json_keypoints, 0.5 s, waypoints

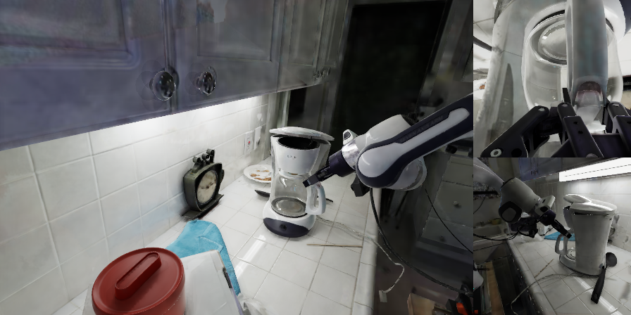R 496 -272 179, 66 -22 -72, 32 95 0, 29. Camera 380 523 550, 41 -84 -36, -89 -46 4
{"arm": {"points": [416.8, -245.0, 264.7, 488.3, -294.8, 178.7, 503.9, -248.5, 178.8]}}

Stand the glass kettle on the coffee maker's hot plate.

{"arm": {"points": [416.9, -244.1, 262.9, 492.9, -279.7, 176.6, 499.2, -260.4, 176.6]}}
